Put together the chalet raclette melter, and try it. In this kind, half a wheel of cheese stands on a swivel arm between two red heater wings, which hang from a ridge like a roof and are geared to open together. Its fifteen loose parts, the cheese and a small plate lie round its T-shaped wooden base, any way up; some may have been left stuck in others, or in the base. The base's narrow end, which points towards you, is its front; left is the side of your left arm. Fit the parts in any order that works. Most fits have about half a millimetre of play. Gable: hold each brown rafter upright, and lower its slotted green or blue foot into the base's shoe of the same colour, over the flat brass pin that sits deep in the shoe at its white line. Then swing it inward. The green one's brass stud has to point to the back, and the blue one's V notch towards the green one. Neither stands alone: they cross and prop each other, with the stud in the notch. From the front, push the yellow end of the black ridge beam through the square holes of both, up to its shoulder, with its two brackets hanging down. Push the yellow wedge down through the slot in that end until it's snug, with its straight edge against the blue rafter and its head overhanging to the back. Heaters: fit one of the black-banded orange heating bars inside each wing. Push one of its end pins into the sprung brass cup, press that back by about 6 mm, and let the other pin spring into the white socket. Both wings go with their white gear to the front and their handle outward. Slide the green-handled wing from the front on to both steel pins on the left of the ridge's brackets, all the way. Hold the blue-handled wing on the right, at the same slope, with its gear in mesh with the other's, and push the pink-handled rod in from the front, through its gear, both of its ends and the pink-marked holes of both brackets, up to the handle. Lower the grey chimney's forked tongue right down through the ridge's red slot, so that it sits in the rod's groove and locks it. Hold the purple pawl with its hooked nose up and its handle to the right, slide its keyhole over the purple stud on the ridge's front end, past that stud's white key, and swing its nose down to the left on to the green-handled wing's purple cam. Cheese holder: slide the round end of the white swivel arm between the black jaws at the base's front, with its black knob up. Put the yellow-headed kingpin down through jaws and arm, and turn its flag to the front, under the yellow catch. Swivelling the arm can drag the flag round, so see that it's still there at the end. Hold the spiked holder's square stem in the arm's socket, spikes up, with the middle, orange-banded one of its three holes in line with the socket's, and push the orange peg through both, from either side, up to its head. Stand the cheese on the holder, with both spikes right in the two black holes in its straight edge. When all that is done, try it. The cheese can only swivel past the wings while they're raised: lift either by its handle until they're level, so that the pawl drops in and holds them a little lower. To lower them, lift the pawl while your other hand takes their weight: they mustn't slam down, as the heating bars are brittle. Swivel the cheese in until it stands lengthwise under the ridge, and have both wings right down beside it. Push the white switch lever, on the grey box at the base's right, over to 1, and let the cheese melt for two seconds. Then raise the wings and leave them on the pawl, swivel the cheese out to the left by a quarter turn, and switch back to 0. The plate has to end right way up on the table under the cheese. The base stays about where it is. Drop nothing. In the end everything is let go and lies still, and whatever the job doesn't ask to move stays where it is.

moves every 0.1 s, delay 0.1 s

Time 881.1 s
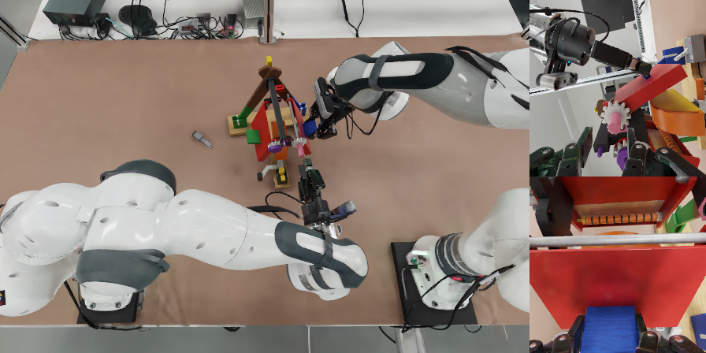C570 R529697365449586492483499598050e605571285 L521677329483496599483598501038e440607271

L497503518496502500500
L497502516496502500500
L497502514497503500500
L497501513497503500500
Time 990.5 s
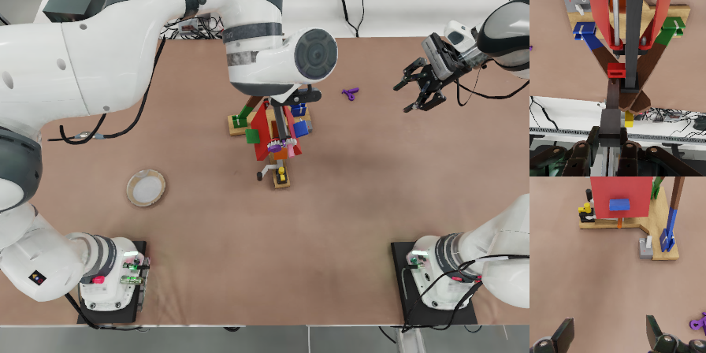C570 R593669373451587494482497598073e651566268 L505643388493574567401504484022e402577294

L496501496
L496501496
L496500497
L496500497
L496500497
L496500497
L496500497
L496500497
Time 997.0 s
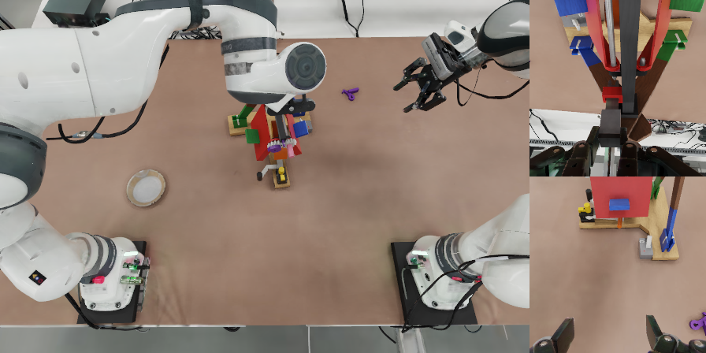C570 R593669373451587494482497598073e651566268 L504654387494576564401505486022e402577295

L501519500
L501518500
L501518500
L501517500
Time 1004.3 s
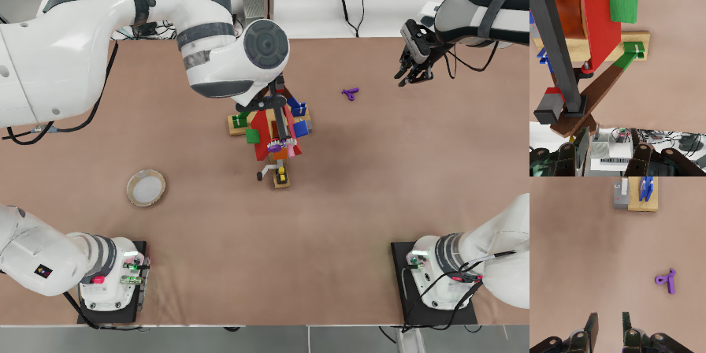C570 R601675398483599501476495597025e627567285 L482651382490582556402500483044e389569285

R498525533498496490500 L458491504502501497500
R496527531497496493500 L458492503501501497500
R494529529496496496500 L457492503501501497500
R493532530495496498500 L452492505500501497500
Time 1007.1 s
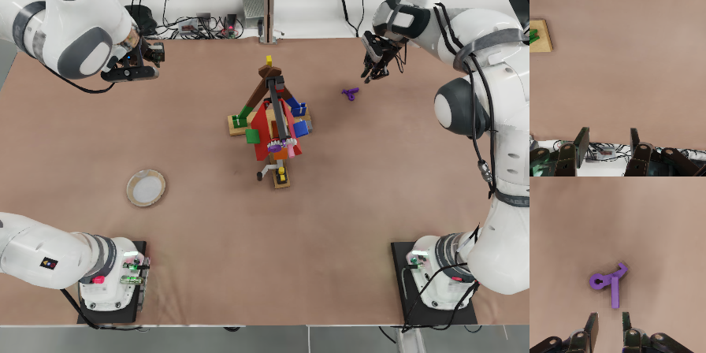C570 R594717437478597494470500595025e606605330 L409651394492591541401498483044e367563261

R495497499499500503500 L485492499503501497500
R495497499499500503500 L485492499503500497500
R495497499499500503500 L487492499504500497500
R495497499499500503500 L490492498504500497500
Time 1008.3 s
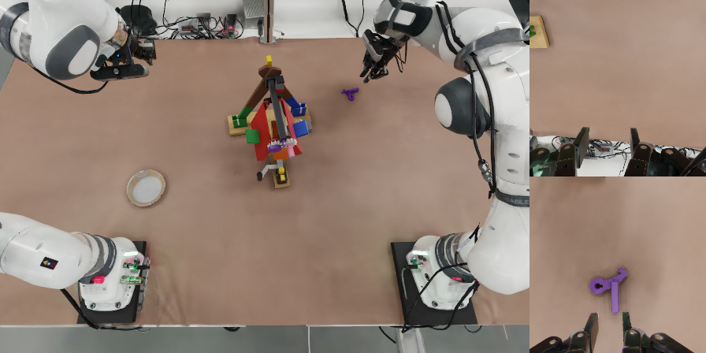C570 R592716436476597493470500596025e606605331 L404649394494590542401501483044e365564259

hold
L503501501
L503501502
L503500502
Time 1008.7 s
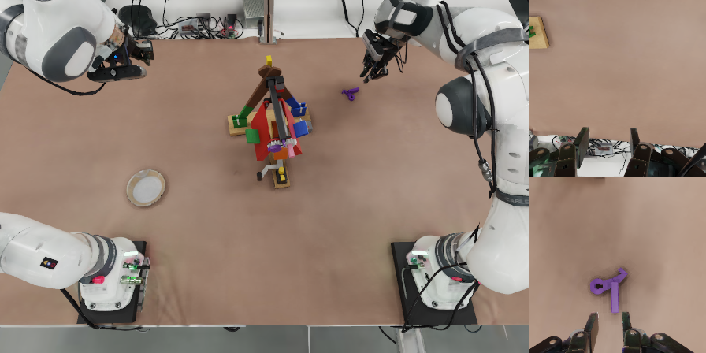C570 R593717436475597493470500596025e606605331 L404649394494590543401501484044e365564257

L502500502
L502501501
L502501501
L502501501
L502500501
L502500501
L502500501
L502500501
L502500501
L502500501
L502500501
R497510500 L502500501
R495520499 L502500501
R493529499499500499500
R493534500
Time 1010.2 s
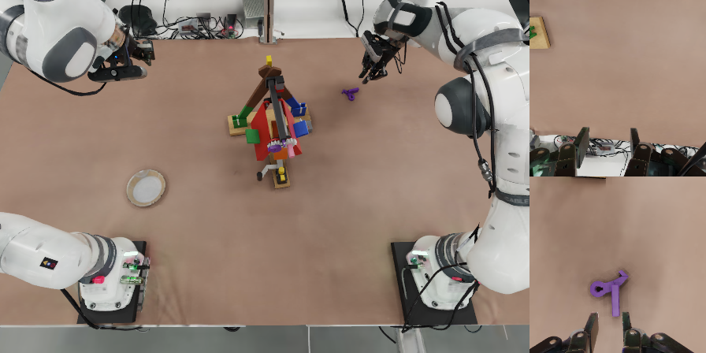C570 R591718436475596492470500595025e606606331 L404649394494590543401501484044e364564257

R495530503
R496525505
R497520506
R498515506
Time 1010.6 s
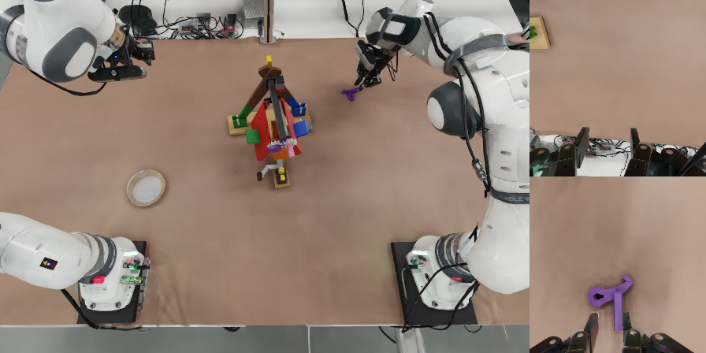C570 R589727434475596490470502595025e605610333 L404649394494590543401501484044e364564257

R499511506
R499510506
R499511505
R499510505
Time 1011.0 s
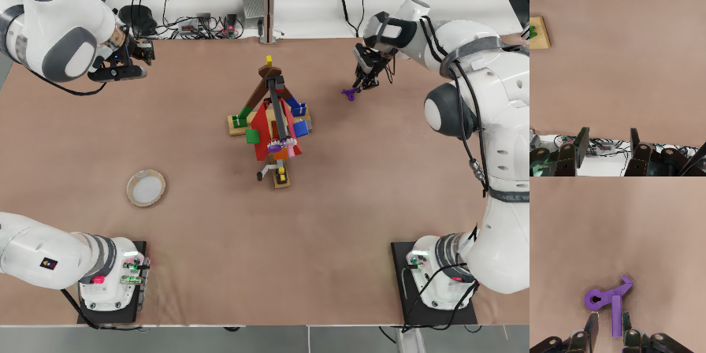C570 R589730434475596490470502595025e604611334 L404648394494590543401501484044e364564257

R499511505
R499511505
R499510505
R499508505
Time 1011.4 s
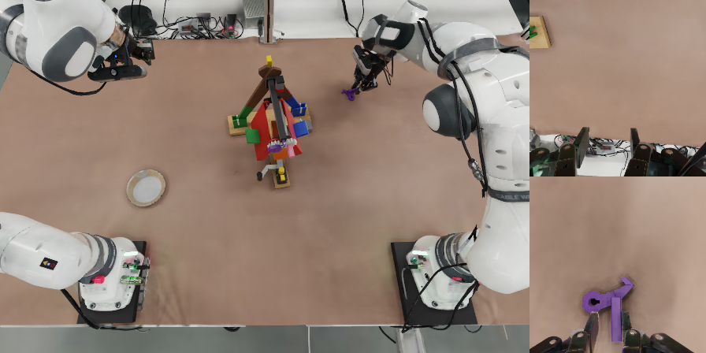C570 R588732434475596490470502595025e604612334 L404648394494590543401501484044e364564257

R500505506
R500504506
R501503506
R501503505
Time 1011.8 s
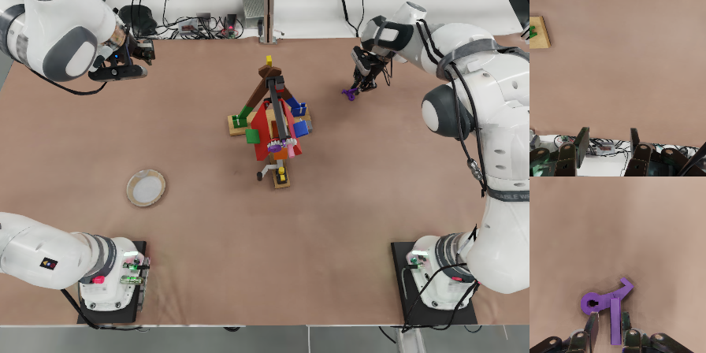C570 R588733434475596490470502595025e604613334 L404649394494590543401501484044e365564258

R501504505
R500504504
R500503503
R500503503
R500502503
R500502503
R500502503
R500502503
R500502502
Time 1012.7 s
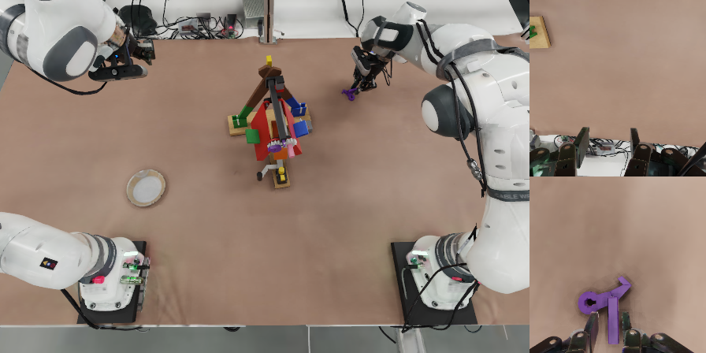C570 R588733435476597491470501595025e604613334 L404649394494590543401501484044e365564258

R500502502
hold
hold
hold
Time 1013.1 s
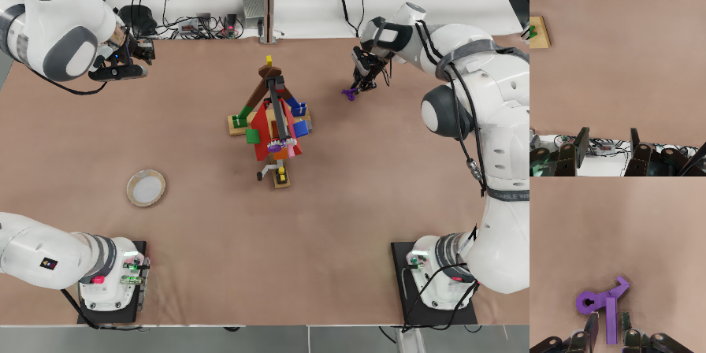C570 R588733435476597492470501595025e604613334 L404649394494590543401501484044e365564258

R501500500500500500474
R500500500500500500474
R500500500500500500476
R500500500500500500489
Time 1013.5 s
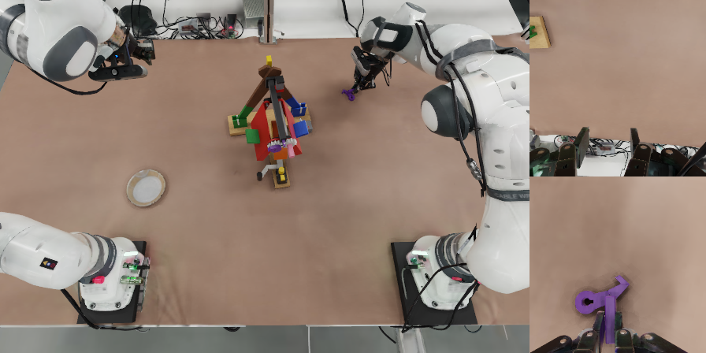C570 R588733435476597492470501595011e604613334 L404649394494590543401501484044e365564258

R500500500500500500489
R500500500500500500489
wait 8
R500487500
R500474500
R497457496499502500490
R494443491497503499490
R482436478495508497490
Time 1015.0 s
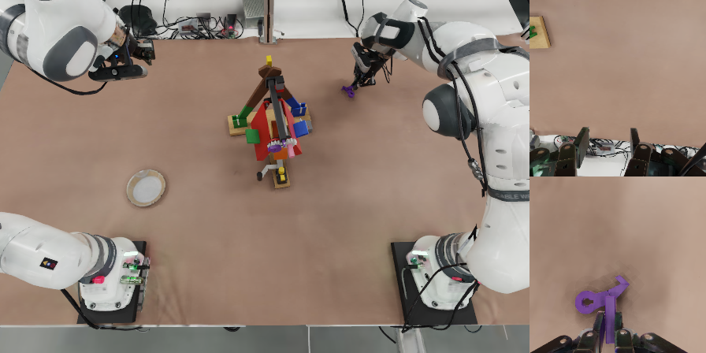C570 R586729437474596493471499596011e604611333 L404649394494590543401501484044e365564258

R470436467494512495490
R461439458495513492490
R457443451496513491490
R460443449498512491490
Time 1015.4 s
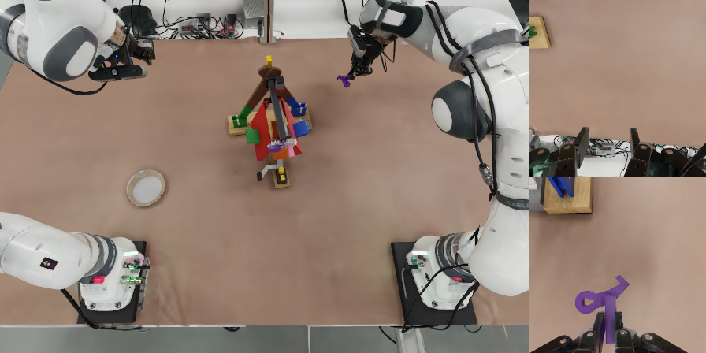C570 R576710434475597493481502598011e602602327 L404649394494590543401501484044e365564258

R464443450500512491490
R469442452503512491490
R472441454505511492490
R473441453508510492490
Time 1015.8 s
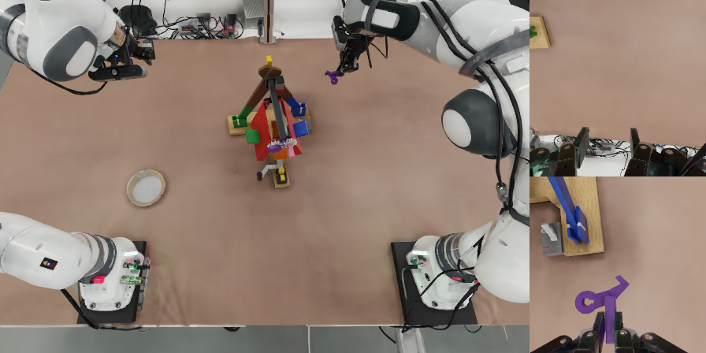C570 R560694424482598497492501600011e597591314 L404649394494590543401501484044e365564258

R473441453509510493490
R474442451511510494490
R474442450513509494490
R476444449515508495490
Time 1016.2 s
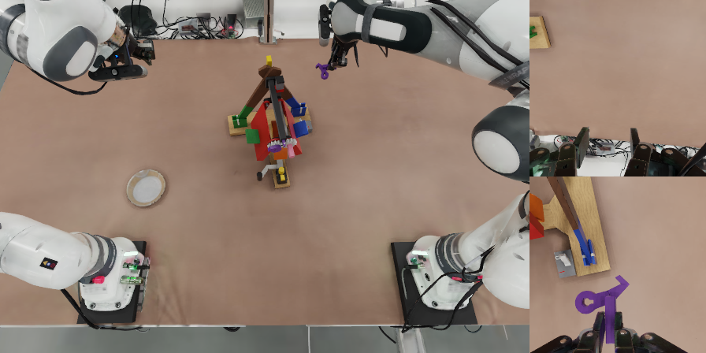C570 R548675414490599510501490599011e598580300 L404649394494590543401501484044e365564258

R476445448516508496490
R477447446517507498490
R477448445518506499490
R478451443519505501490
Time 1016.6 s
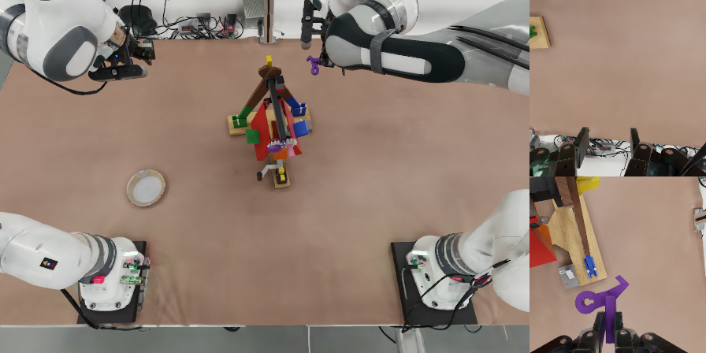C570 R537657403497595530508471595011e606571287 L404649394494590543401501484044e365564258

R477453441520505502490
R477457439522503503490
R476459437523502503490
R481467441521501503490
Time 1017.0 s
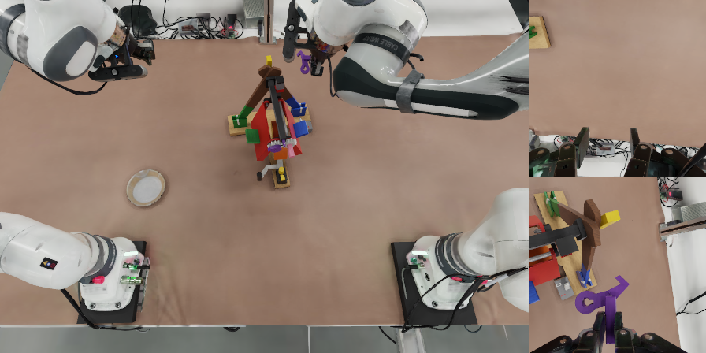C570 R526641389500586552513449585011e617566279 L404649394494590543401501484044e365564258

R486474446519501503490
R492479454517500502490
R493483457517500502490
R493484457518499503490
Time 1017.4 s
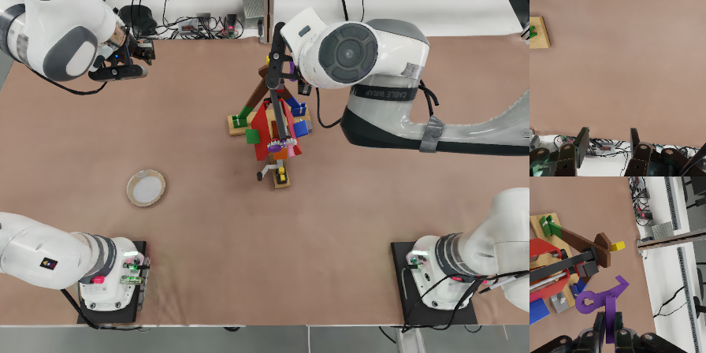C570 R518633374498573568514433573011e624565274 L404649394494590543401501484044e365564258

R495486460517499503490
R495489457518498503490
R495491456519497503490
R497492460518497503490
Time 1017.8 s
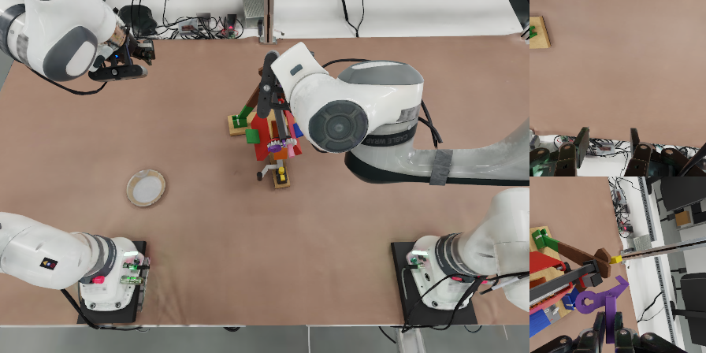C570 R512629362495560580515421560011e626564271 L404649394494590543401501484044e365564258

R497496458518496503490
R497499457520495503490
R499500463518495503490
R500505461518494503490
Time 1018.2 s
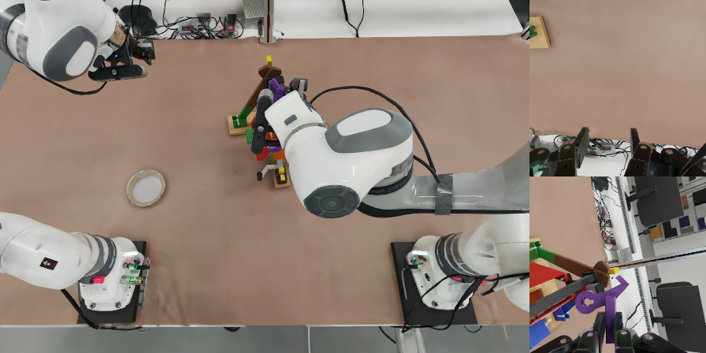C570 R507629350490545589515412546011e626564268 L404649394494590543401501484044e365564258

R500509461519493503490
R501509466517493502490
R502516467517491502490
R501522468518490501490
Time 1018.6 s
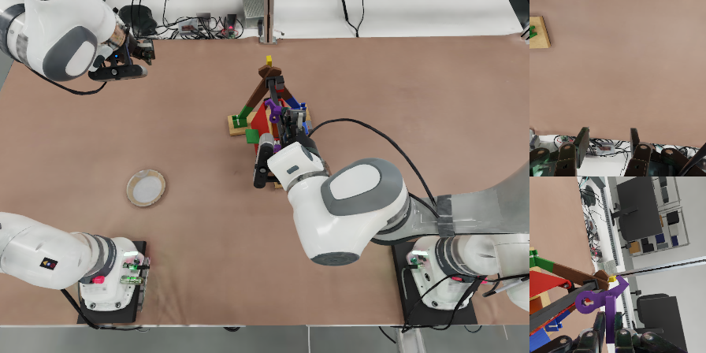C570 R506633339484529594514406532011e625564266 L404649394494590543401501484044e365564258

R501523472517491501490
R504530474516490500490
R506533476516489499490
R508537478516489498490
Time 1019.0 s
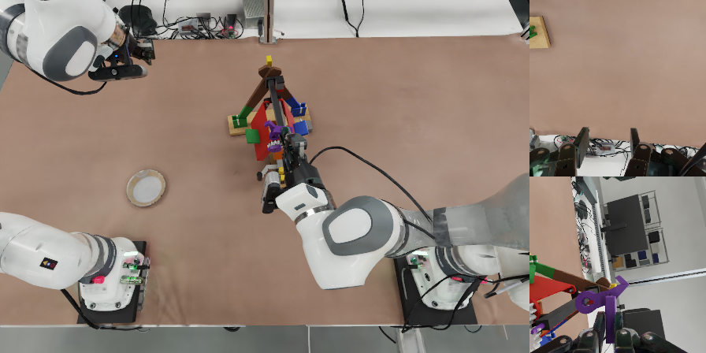C570 R506641331476515596511402518011e622564265 L404649394494590543401501484044e365564258

R514539482515489497490
R516539486513489497490
R517536489512489497490
R513523492509491498490
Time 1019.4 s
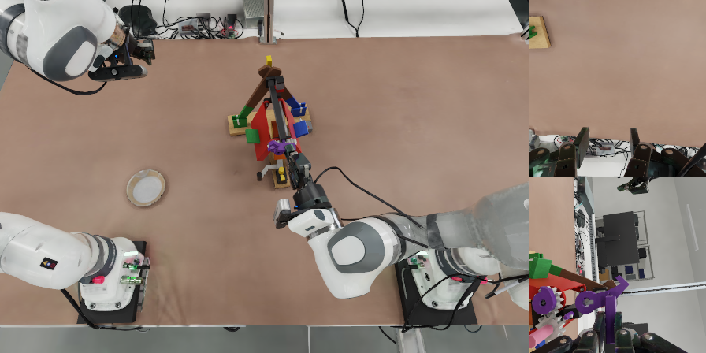C570 R509654327468504595505400506011e616565264 L404649394494590543401501484044e365564258

R511517497507493499490
R509512501506493499490
R509511504505494499490
R509510505504494499490
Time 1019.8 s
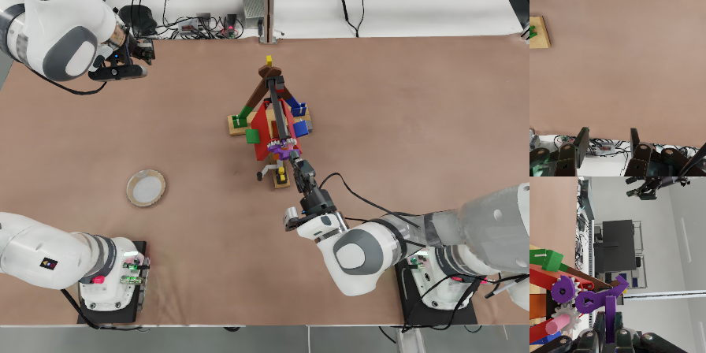C570 R512661327463500593501400501011e612566265 L404649394494590543401501484044e365564258

R506506508503496500490
R504502509503496501490
R502499509502497502490
R501498509502497502490
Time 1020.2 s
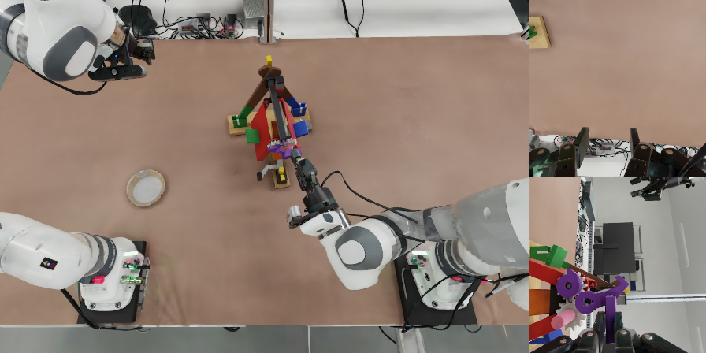C570 R513664329462499592499400499011e610567265 L404649394494590543401501484044e365564258

R501498509501497502490
R500498509501497502490
R499499507501497501490
R499500503501497501490
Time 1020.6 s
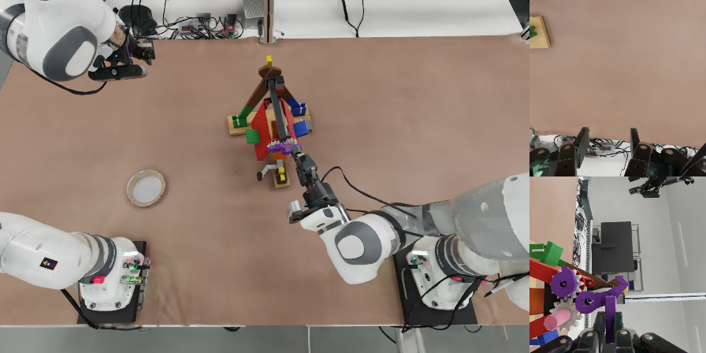C570 R514663332462498592500400498011e610567266 L404649394494590543401501484044e365564258

R499501501500497501490
R498501499500496501490
R498501499500496501490
R498501499500497501490
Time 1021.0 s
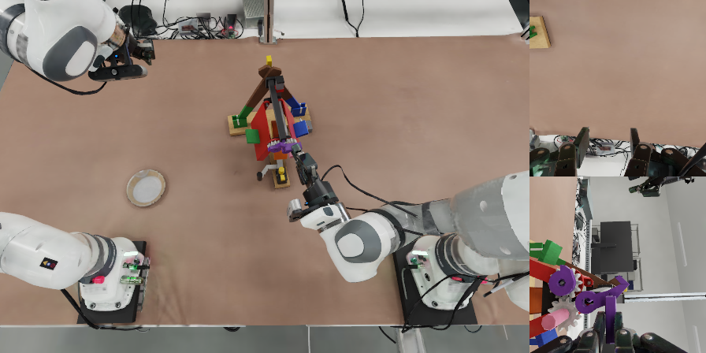C570 R514663333462498592500400497011e610567266 L404649394494590543401501484044e365564258

R499501500500497501490
R499501500500497501490
R499502503500496502490
R498503505501495503490
R498503506501495504490
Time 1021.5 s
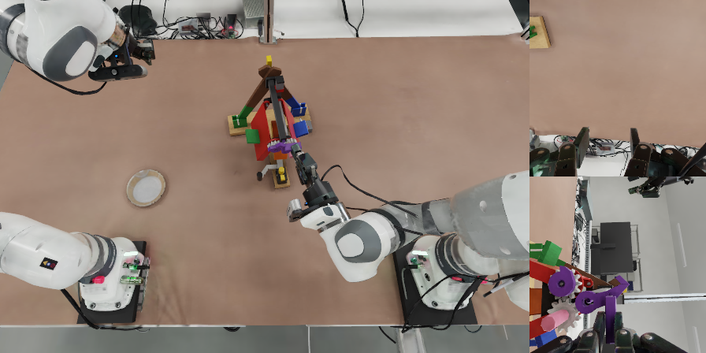C570 R513663333461497592500400497011e610567266 L404649394494590543401501484044e365564258

R500503504501495503490
R500502501501496502490
R500500499501496502490
R501499499501497502490
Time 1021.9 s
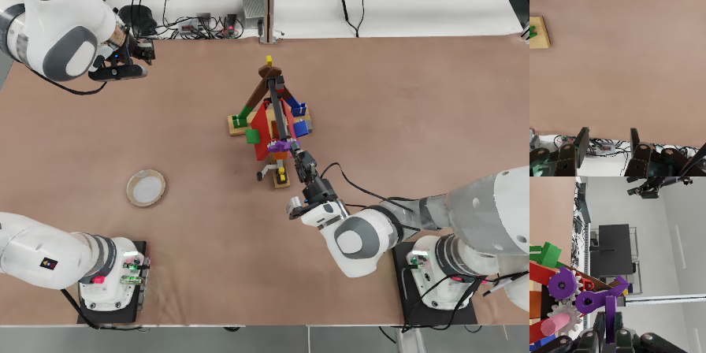C570 R513664335460497592501400497011e608567267 L404649394494590543401501484044e365564258

R501499499501497502490
R501499499501497501490
R501499499501497501490
R501499499501497501490
R501499499501497501490
R501499499501497501490
R502499499500497501490
R503499499
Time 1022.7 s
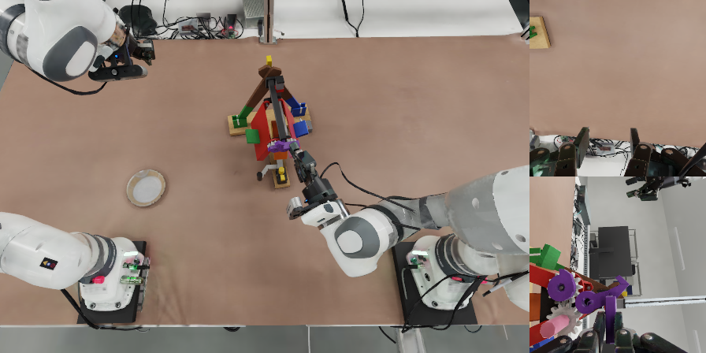C570 R513664335458496591502400496011e608567267 L404649394494590543401501484044e365564258

R502499498
R502498498
R501497498
R501497498
R501497498
R501498498
R501498498
R502498498
R502498498
R502498498
R502497498
R501497498
R501497498
R501497498
R501497498
R501497498
R501497498
R502497499
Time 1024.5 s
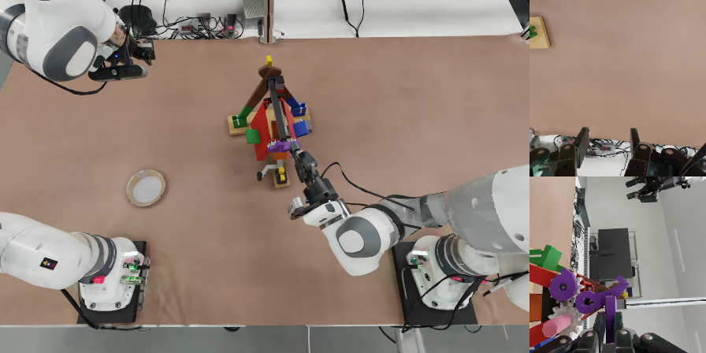C570 R513664335457496590502400496011e609567267 L404649394494590543401501484044e365564258

R501498499499500501490
R501499499
hold
hold
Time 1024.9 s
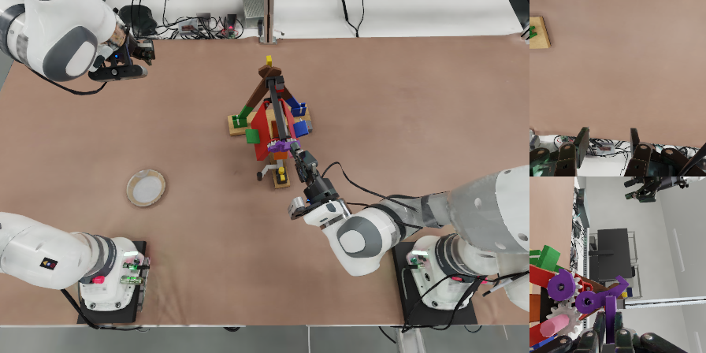C570 R513664335457496590503400497011e609567267 L404649394494590543401501484044e365564258

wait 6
R502499501499503498490
R502498501499504497490
R502498501499504497490
R501498500500504498490
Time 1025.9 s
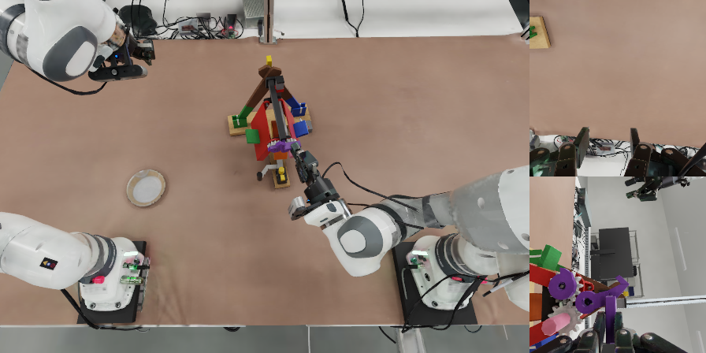C570 R513664335458497591503400498011e610567267 L404649394494590543401501484044e365564258

R500499501500503498490
R499500501501503498490
R499500501501502498490
R499500501501502498490
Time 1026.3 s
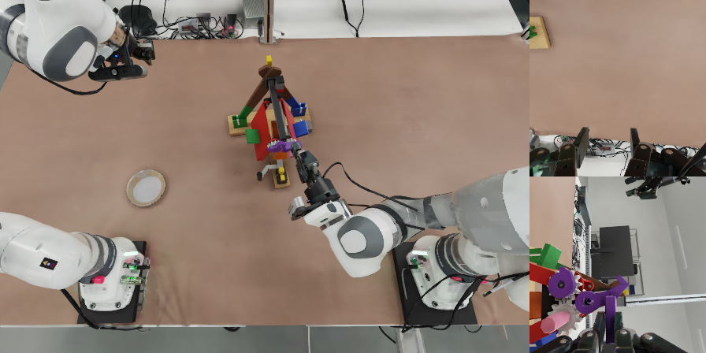C570 R514663334459497591503400499011e611566267 L404649394494590543401501484044e365564258

R499500501501502498490
R499500501501502498490
R499500501501502498490
R499499501501502498490
R498499501
R498499500
hold
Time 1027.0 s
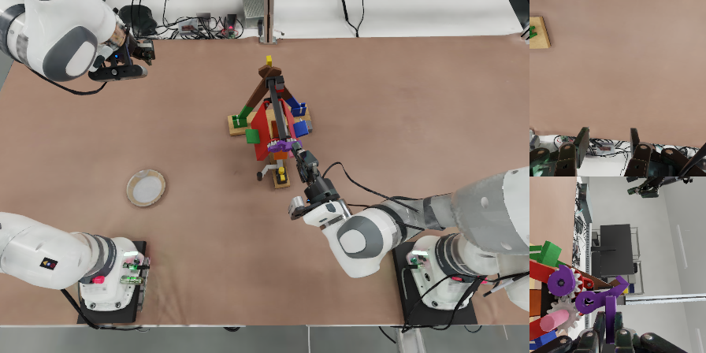C570 R514663335460498592501400498011e611566267 L404649394494590543401501484044e365564258

hold
hold
hold
hold
hold
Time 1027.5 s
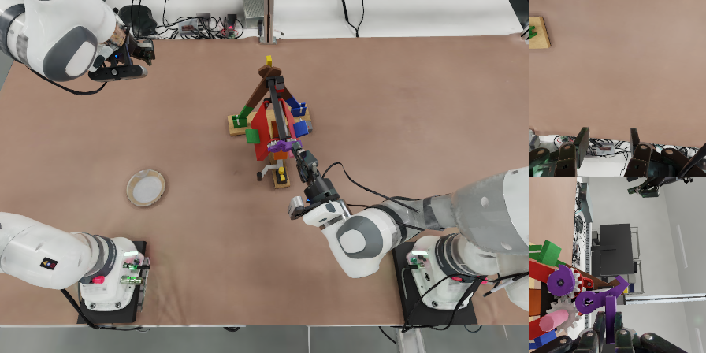C570 R514663335460498592501400498011e611566267 L404649394494590543401501484044e365564258

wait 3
R499502501
R499502501
R499502501
R499502501
R499503501
R499502501
R499502501
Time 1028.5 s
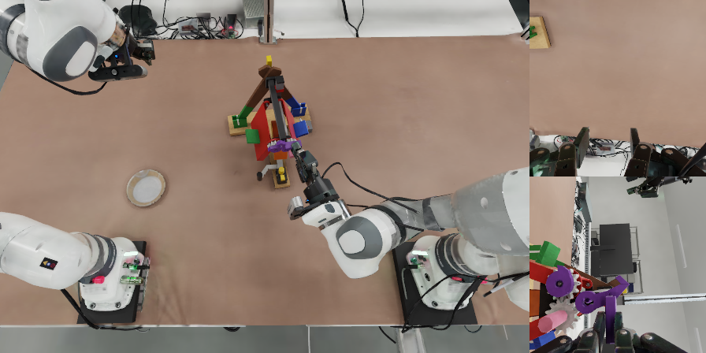C570 R514663334460497592501400498011e610567267 L404649394494590543401501484044e365564258

hold
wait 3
R500501500
R500502500501500501490
hold
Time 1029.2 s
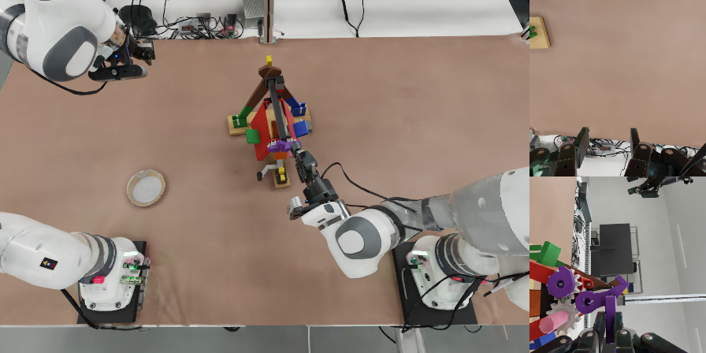C570 R514663334460497592501400497011e610567267 L404649394494590543401501484044e365564258

hold
hold
hold
hold
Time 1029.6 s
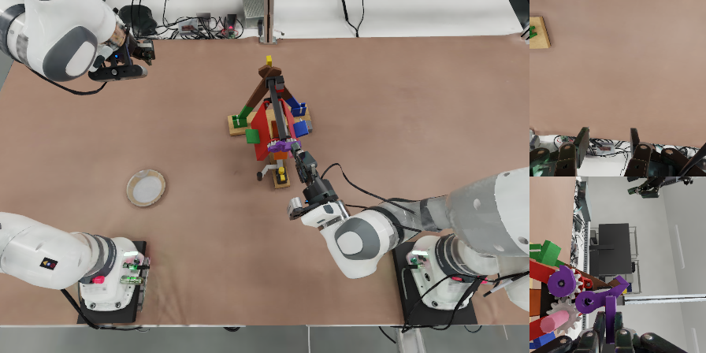C570 R514664334460496592500400496011e609567267 L404649394494590543401501484044e365564258

hold
hold
hold
hold
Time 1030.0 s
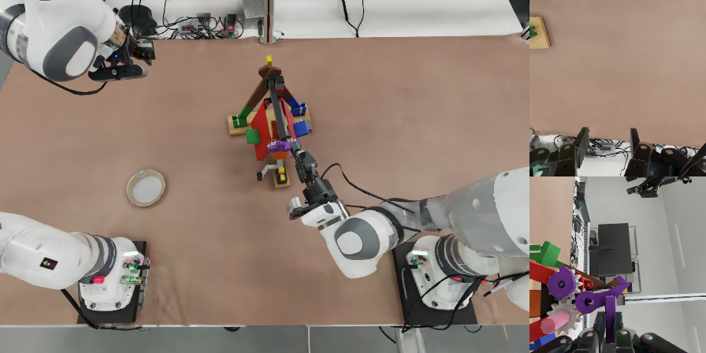C570 R513664335461496592502400497011e608567267 L404649394494590543401501484044e365564258

R500500501
R500500502
R499500504
R499500505
R499500507
R499500508
R498500509
R497500510
R496500512
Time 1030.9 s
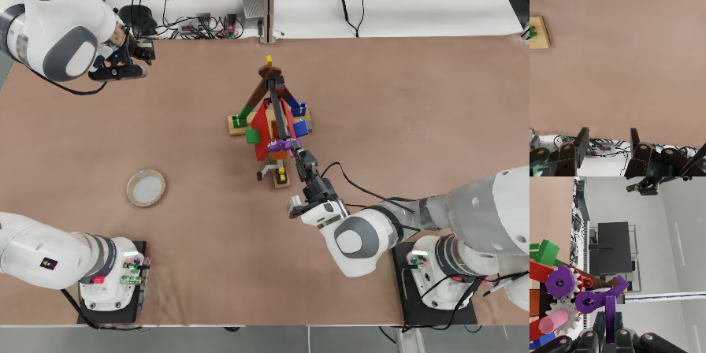C570 R514664335461496592502400497011e608567267 L404649394494590543401501484044e365564258

R496500514
R497501513
R497501512
R497501511
